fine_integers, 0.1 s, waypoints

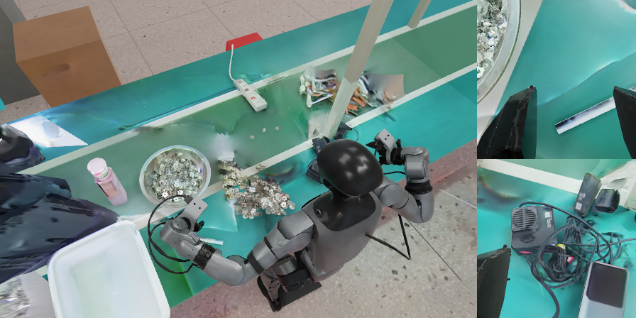R 165 -270 194, 72 35 -60, 41 -91 -4, 80. L 213 354 142, 41 -44 -80, -86 -47 -19, 47. Camera -172 379 1050, 49 -23 -84, -43 -90 0
16450,-27047,19368,-25722,-5158,-12767,7980,21282,35372,14242,23969,-15282,9198,4746

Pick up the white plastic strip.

16450,-27048,19368,-25722,-5158,-12767,7980,20554,35844,11871,22102,-20196,6195,4554
